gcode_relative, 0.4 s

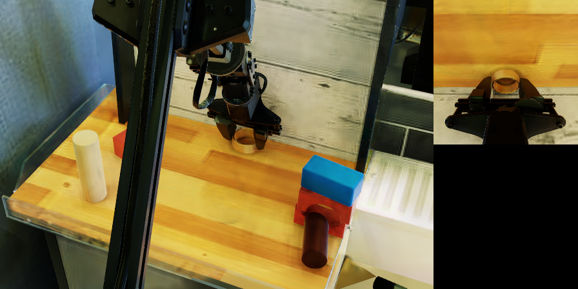R 456 104 22, 39 2 -92, -4 100 0, 39. Camera -144 -138 534, 70 33 -64, 43 -90 0

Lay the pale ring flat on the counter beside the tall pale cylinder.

G91 G1 X-8.1 Y0.3 Z16.2 A0.2 B0.2 C1.6 S31.8
